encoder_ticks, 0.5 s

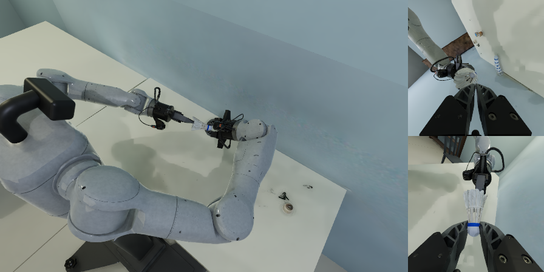R joints -37 -41 37 -75 27 -31 73, 466 -116 175, -3 86 -52, 77 34 53, 22. L joints 38 -38 -8 -99 67 -9 19, 443 -39 180, 36 -92 -13, 47 30 -83, 1. Camera 1 -465 883, 47 38 -80, 64 -77 1
1623,1579,2464,1200,2351,1690,2874,22,2475,1615,1961,920,2809,1942,2265,1

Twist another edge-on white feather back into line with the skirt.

1623,1579,2464,1200,2350,1690,2874,0,2461,1617,1974,917,2913,1985,2278,4
